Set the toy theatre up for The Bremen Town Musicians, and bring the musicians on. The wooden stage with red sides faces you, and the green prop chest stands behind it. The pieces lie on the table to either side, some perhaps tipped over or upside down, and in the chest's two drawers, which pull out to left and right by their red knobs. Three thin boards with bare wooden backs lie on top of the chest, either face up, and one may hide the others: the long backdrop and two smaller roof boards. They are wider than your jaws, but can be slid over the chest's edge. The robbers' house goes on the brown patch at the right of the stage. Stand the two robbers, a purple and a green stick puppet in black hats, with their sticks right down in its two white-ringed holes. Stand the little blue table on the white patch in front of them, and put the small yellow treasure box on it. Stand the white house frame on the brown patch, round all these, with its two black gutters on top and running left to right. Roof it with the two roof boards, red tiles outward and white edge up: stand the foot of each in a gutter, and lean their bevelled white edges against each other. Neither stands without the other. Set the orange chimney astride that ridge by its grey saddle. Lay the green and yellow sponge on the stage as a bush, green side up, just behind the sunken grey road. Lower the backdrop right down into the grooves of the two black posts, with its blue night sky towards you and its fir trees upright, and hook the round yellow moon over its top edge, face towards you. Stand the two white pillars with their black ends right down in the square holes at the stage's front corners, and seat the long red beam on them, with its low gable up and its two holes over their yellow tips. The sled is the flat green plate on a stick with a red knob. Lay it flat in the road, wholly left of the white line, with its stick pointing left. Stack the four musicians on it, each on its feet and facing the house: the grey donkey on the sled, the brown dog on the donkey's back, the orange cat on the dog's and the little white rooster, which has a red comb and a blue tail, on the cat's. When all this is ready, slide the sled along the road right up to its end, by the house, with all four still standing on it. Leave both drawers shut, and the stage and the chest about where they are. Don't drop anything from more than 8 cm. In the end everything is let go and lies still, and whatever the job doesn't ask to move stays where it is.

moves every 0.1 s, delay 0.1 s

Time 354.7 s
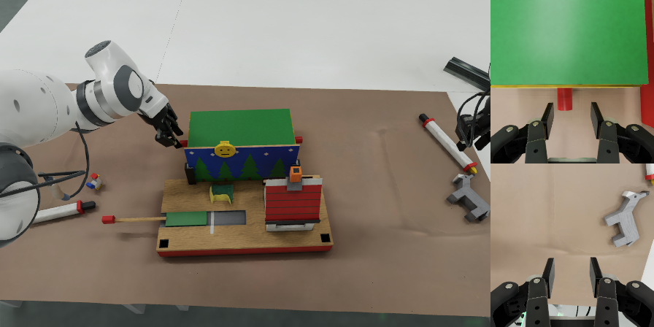C555 R630646362500600500600500504040e607568245 L451693402537593500505498400049e412582294

L504519510
L504519510
L504518510
L504517510
L503514510
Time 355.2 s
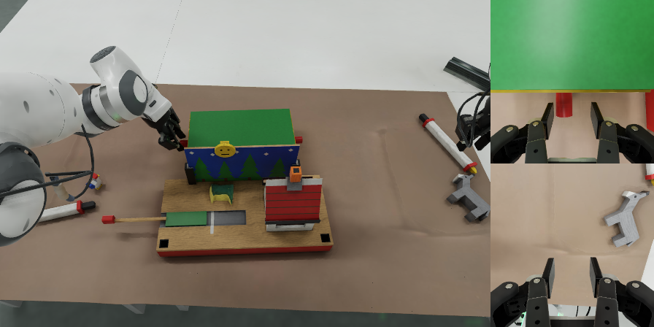C555 R630646362500600500600500504040e607568245 L452697402537593500505498400049e413583296

L502512510
L501510510
L501509510
L501508509
L501506507
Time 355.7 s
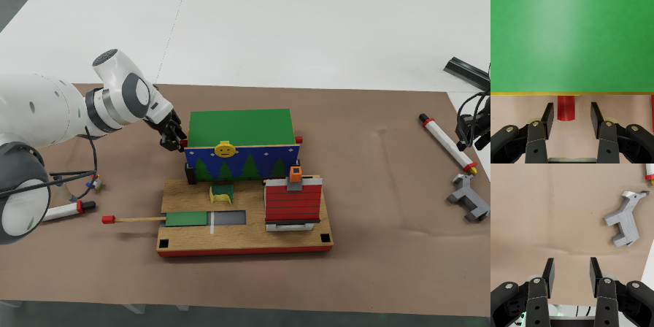C555 R630646362500600500600500504040e607568245 L453699403537593501505500400049e414584297

L501502506
L501499505
L501498503
L500498501
hold
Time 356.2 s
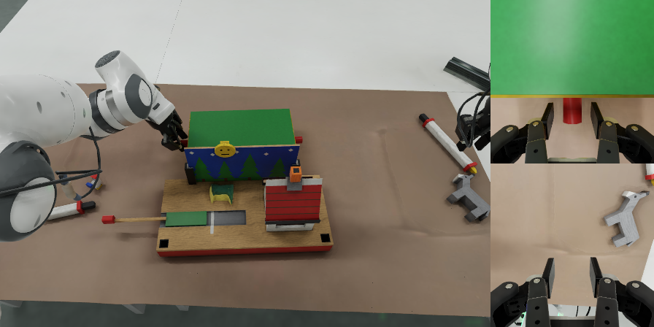C555 R630646362500600500600500504040e607568245 L453700405536593502505501400049e415585298

hold
hold
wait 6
L500500498499500500460
L499500499499500500460
L499499499499500501460
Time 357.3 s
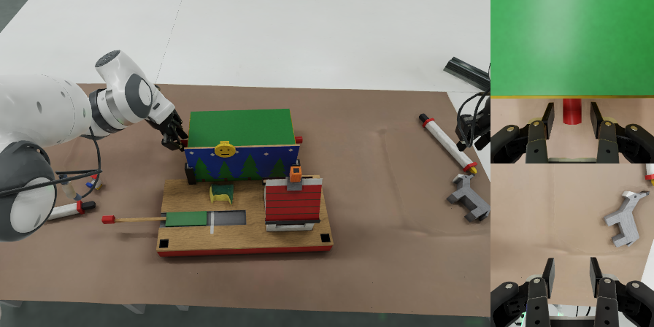C555 R630646362500600500600500504040e607568245 L453700405537593502505500400040e415585298

L499499500500500501469
L500499500500500501478
L500499500500500501478
L499499500500500501478
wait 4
L494499500
L488499499
L474499498
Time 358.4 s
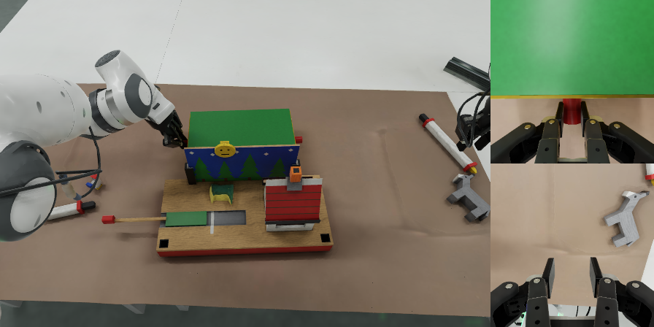C555 R630646362500600500600500504040e607568245 L453700405536593502505500400023e414585298

L461499497
L451499496
L446499495
L445499493
L450499493
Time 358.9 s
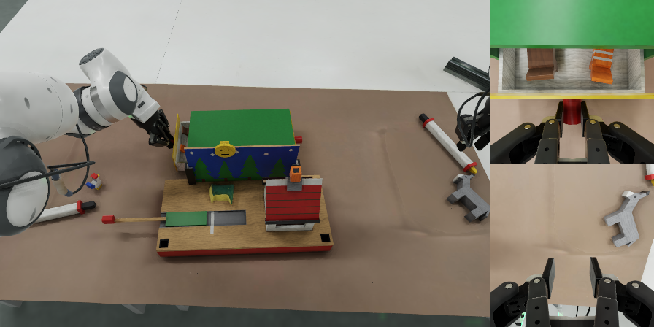C555 R630646362500600500600500504040e607568245 L441700405536593500504499400023e412585298

L463499493
L469499494
L474499494
L476499494
L477499494
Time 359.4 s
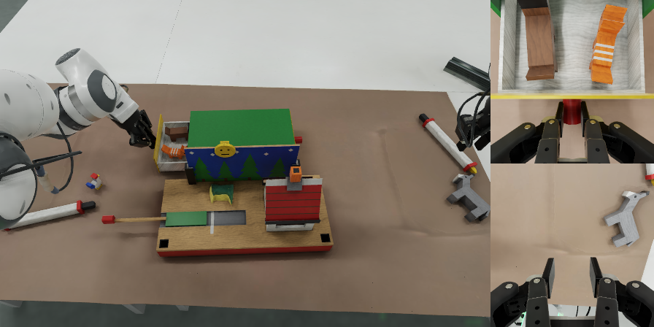C555 R630646362500600500600500504040e607568245 L428700404536593500505499400023e408584298

L480499494
L482499494
L484499494
L485499494
L485499494
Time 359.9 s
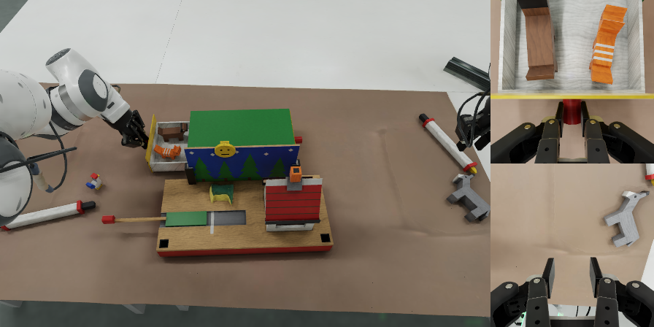C555 R630646362500600500600500504040e607568245 L423700404536593500505499400023e406584298

L486499494
L488499495
L491499495
L493499495
L495499495
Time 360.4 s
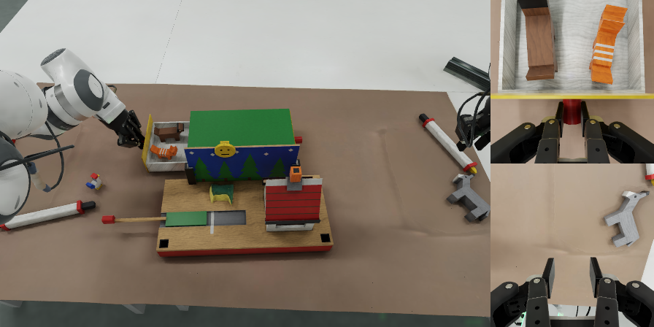C555 R630646362500600500600500504040e607568245 L420700404536593500505499400023e405583298

L495499495
L495499495
L497499496
L499499497
L502499498
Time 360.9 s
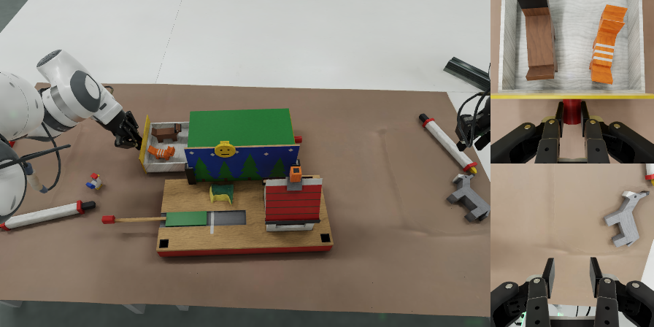C555 R630646362500600500600500504040e607568245 L418700403536593501506499400023e405583297

L503499500
L504499501
L504499501
L504499501
L503499501
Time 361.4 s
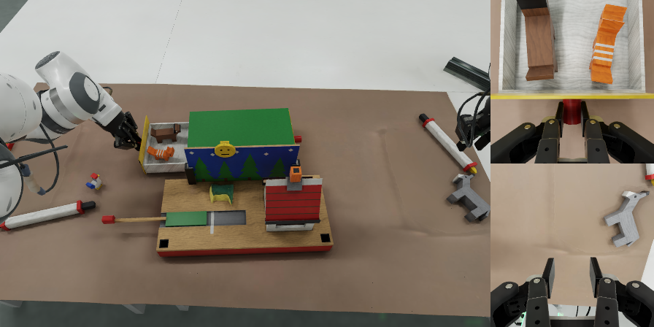C555 R630646362500600500600500504040e607568245 L418700403535593502506500400023e405582296

L503499501
L502499501
hold
L501499501500501499522
L501499501500500499522
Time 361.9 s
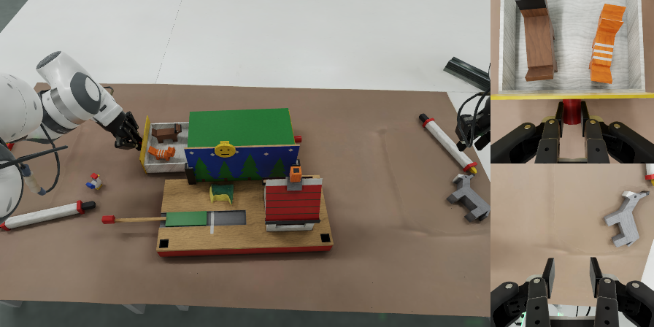C555 R630646362500600500600500504040e607568245 L419700403536593502505500400023e405582296

L501499501500500499522
L500500501499499499513
L498501501
L498502500
L499503500
